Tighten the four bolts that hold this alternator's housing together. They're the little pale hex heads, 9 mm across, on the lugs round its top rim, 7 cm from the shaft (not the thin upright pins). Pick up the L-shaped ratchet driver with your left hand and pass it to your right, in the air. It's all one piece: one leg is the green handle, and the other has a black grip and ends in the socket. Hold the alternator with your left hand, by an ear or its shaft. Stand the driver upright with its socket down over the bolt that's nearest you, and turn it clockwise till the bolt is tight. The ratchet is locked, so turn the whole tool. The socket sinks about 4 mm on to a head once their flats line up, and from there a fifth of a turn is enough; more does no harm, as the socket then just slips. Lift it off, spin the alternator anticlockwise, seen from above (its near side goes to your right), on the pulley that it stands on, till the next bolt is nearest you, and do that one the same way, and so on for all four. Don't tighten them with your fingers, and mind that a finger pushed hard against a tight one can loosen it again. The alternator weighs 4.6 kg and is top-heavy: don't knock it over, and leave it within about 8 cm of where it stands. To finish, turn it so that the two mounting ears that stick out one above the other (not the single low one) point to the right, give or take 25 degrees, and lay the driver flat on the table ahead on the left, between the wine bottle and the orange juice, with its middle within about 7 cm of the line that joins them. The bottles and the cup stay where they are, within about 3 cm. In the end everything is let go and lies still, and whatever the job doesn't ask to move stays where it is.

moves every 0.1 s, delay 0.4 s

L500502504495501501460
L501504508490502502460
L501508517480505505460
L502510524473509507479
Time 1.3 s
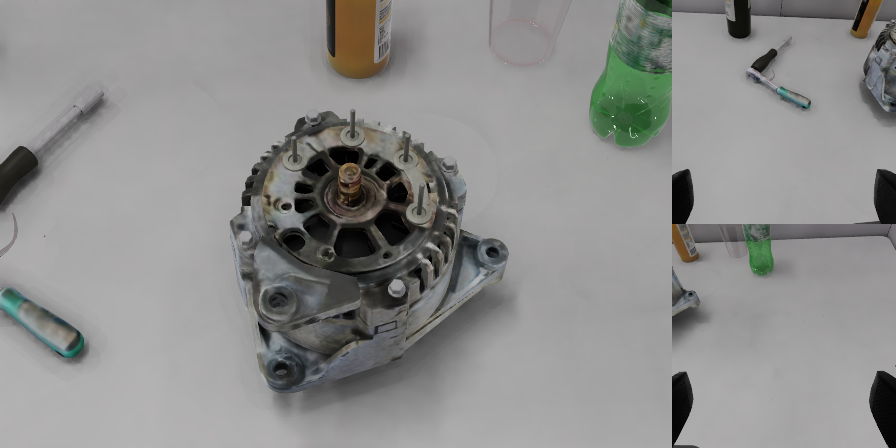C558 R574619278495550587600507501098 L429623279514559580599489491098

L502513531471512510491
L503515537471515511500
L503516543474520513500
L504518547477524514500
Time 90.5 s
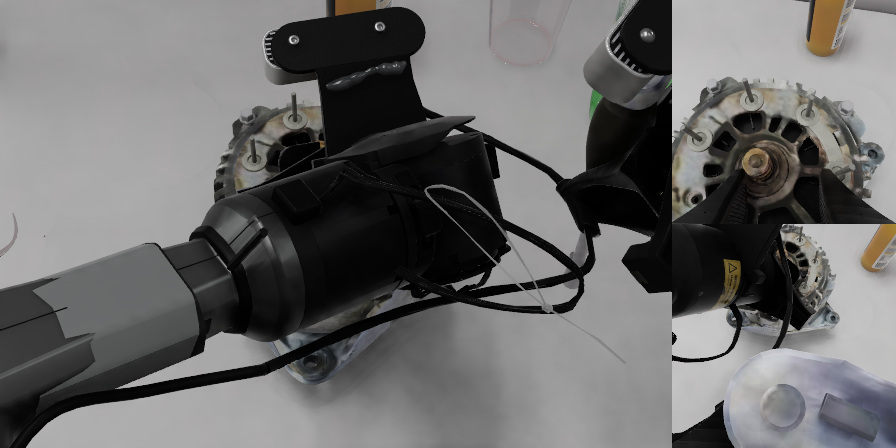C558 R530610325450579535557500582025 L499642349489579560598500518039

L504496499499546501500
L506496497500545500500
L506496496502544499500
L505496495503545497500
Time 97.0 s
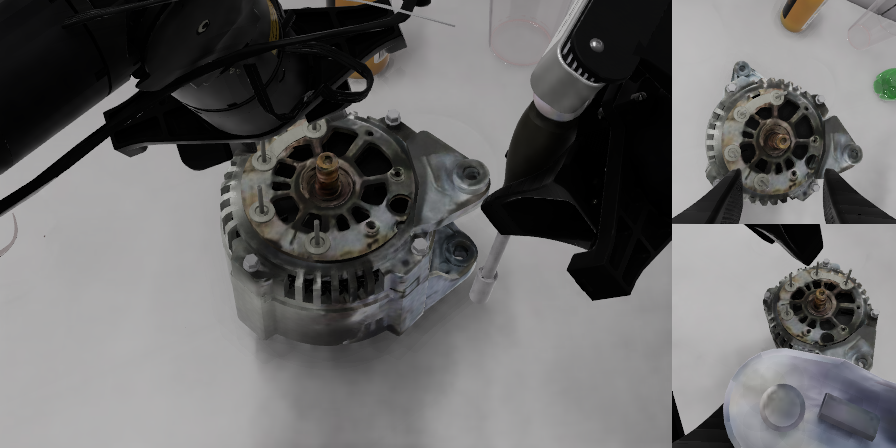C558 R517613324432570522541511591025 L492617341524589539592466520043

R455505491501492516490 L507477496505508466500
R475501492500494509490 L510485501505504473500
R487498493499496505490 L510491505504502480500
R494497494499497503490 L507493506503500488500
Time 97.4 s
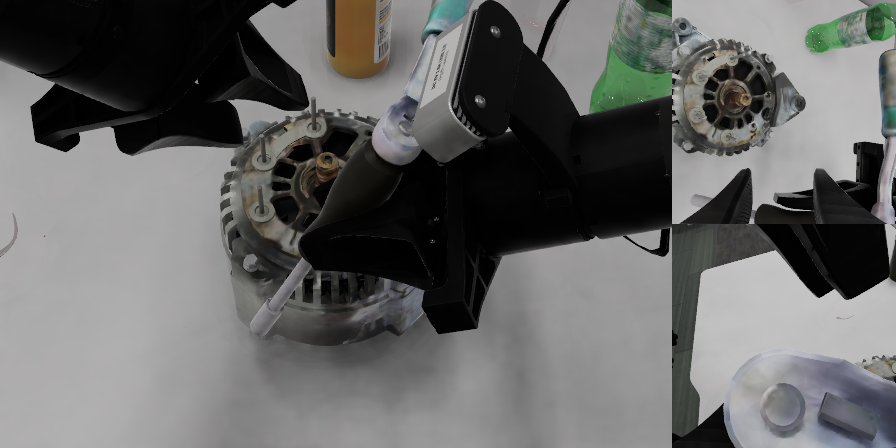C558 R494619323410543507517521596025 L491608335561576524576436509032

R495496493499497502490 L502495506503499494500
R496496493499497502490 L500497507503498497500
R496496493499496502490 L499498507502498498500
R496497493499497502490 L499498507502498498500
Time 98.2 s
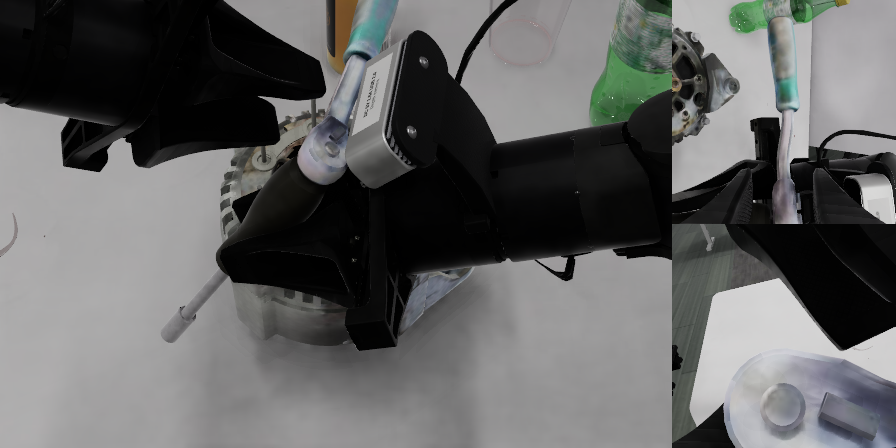C558 R486620322406534504512521597025 L495604333582554519554416503032

hold
hold
hold
hold
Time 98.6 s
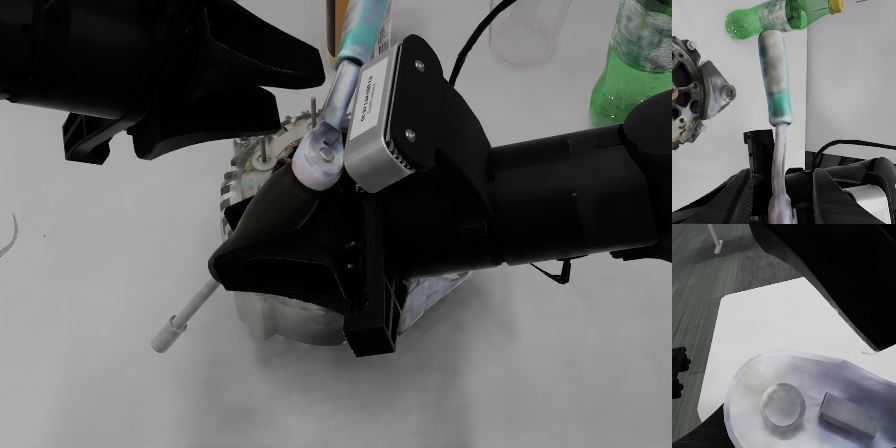C558 R485620321406533502509522597025 L495604335583552521553415503032

L504503500
L507506501
L515511503500499501500
L521515504
L519513504
L514510503
L508505501500500500467
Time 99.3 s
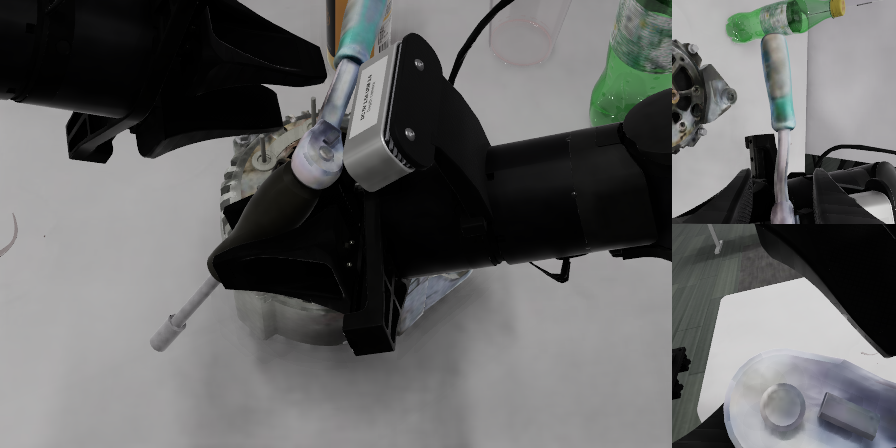C558 R485620321406533502509522597025 L495605336582552522553415503032

L505501499500500499467
L503500499500501499482
R501498500 L502501498499501500492
R501498500 L502501498499500500492
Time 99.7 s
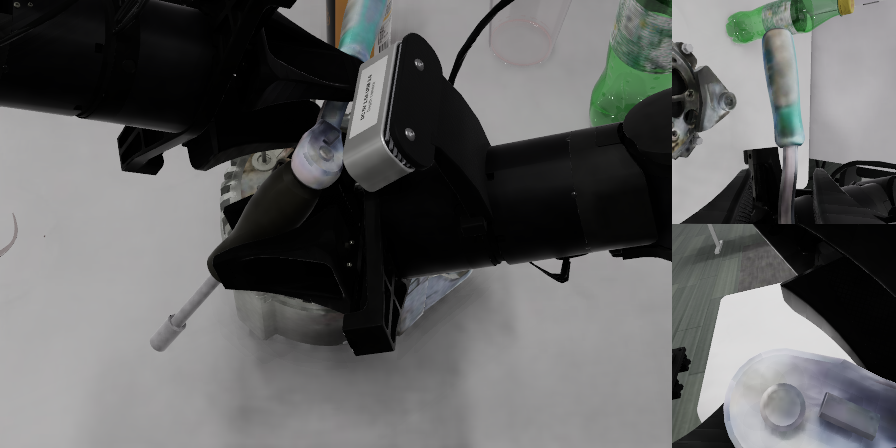C558 R485620321406533502509522597025 L501609337582553523554416503018

L502501498499500500492
L501501498
L501501498
L501501498
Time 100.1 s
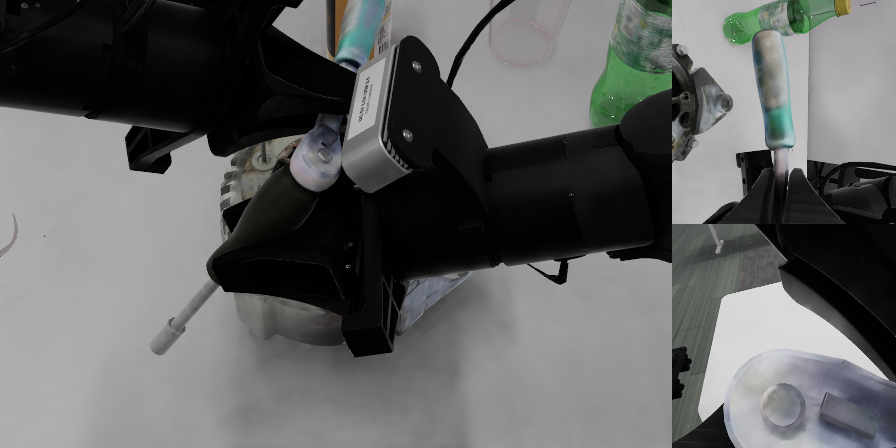C558 R485620321406533501509523597025 L501609337582552523553415503008

L501501498
L501501498
L501501498
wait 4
R500499501500500500531
R500499501500500500531
R500500501500500500525
R499502501499501500506 L501498498
R499504502 L501497498
R500504502 L501497498
R500504502 L501498498
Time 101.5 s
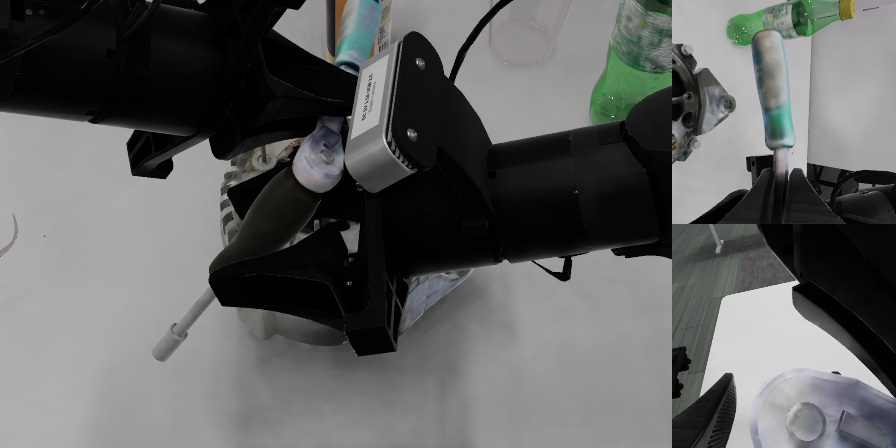C558 R485619321405533501508521597051 L501610338582552525553415505008

R506507501 L501498498
R512512500 L501498499
R527519496 L501498500
R541525493 L499496503
R548528490 L495488508507499501492
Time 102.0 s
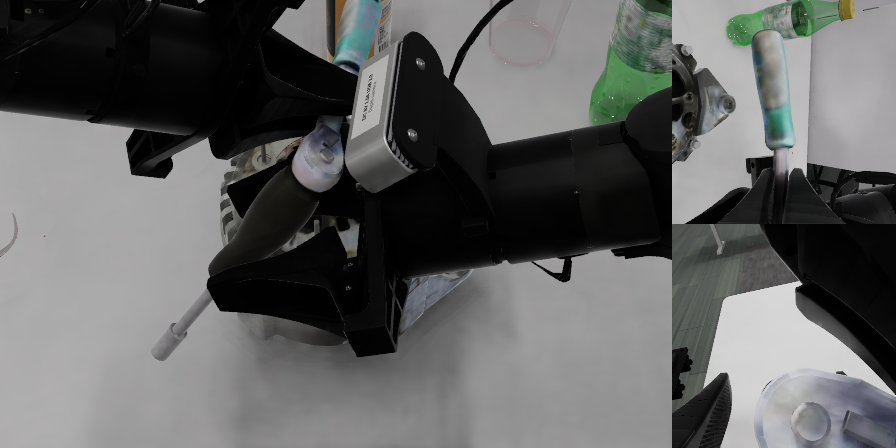C558 R485619321405532501508521597054 L501610337582552524553415505008

R548527487497498498500 L491482511512500502492
R537520487497498498500 L483477518522504506492
R527515487497497498500 L477475523530507510492
R515512488497497498500 L472481530534510514492
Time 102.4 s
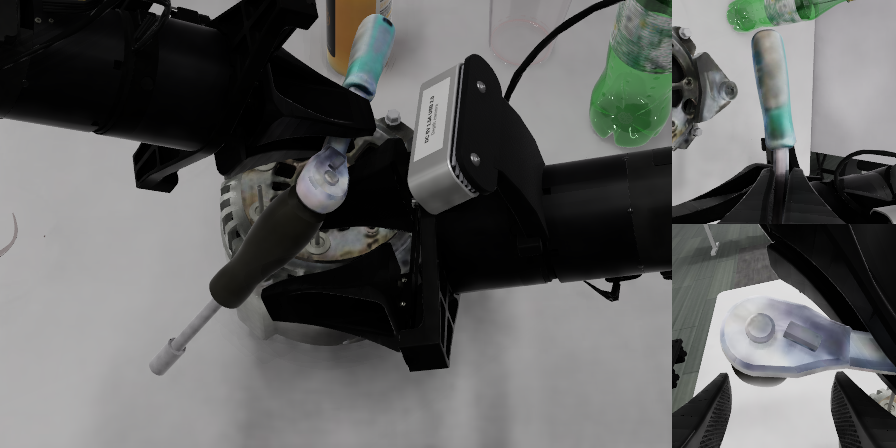C558 R494623321405532504511519598054 L502611335582554520554416504008

R508510489497497499500 L470488534534511517492
R504509490497497499500 L470500537532512521492
R503509491497497498500 L470511540530513523492
R503509491497498498500 L470521543528515525492
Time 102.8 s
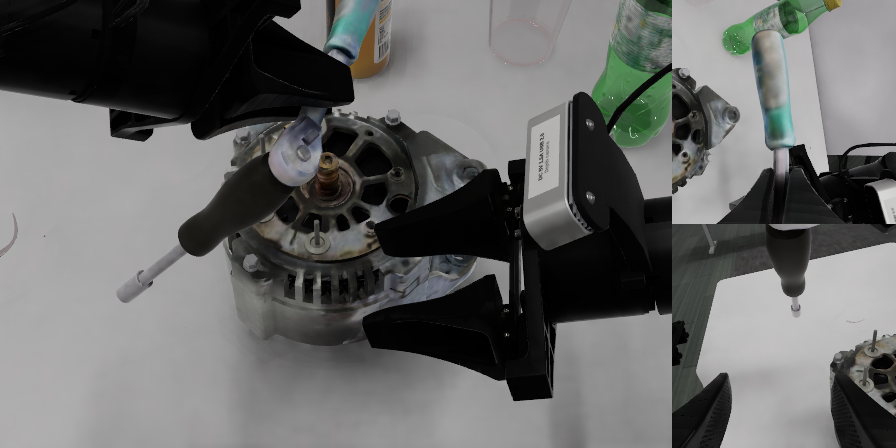C558 R505626319405532505511519597054 L498607340580555524559422482008

R503508492497498498500 L469526545527516525492
R502507493497498499500 L468533547525518526492
R501504496 L467538548523519526492
R501503498 L467546549520520526492
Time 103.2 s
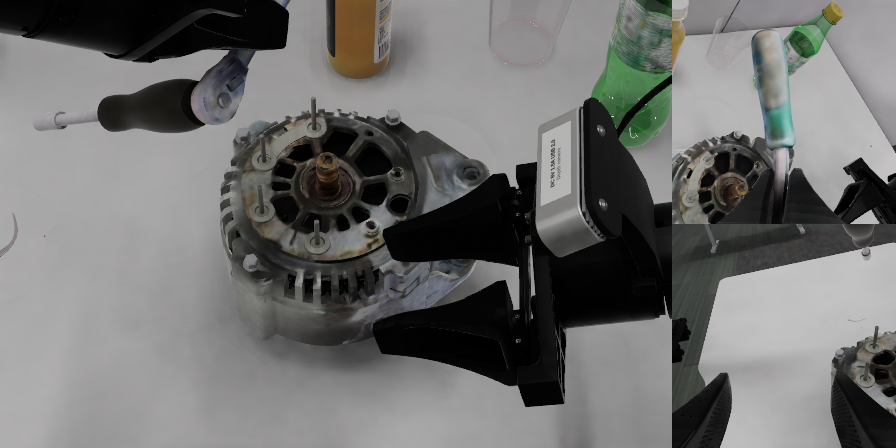C558 R506627318405532504510519598054 L490609351573561531567447448008

R501502499 L467552549518521526492
R500502500 L469558547514519523492
L471561544512518520492
L474564539506511514492
